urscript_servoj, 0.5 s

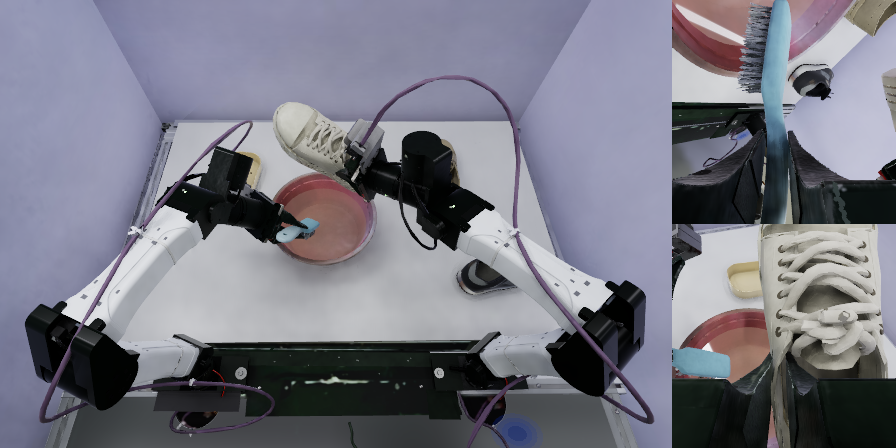R joints 37 79 68 -2 -17 -17, 331 -1 299, 56 80 -21, 82 -52 22, 6. L joints -22 76 67 -49 26 -80, 250 88 208, 28 -58 -76, 67 -45 59, 17. Camera -111 12 849, 50 0 -86, 0 -100 0
servoj([0.6446, 1.3781, 1.1848, -0.0269, -0.2943, -0.2965]) # right
rq_move(236) # right
servoj([-0.3795, 1.3284, 1.1704, -0.8530, 0.4461, -1.3897]) # left
rq_move(205) # left

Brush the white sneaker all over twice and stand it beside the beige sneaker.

servoj([0.6495, 1.3830, 1.1762, -0.0431, -0.2816, -0.2910]) # right
rq_move(255) # right
servoj([-0.3773, 1.3372, 1.1722, -0.8625, 0.4461, -1.3804]) # left
rq_move(255) # left
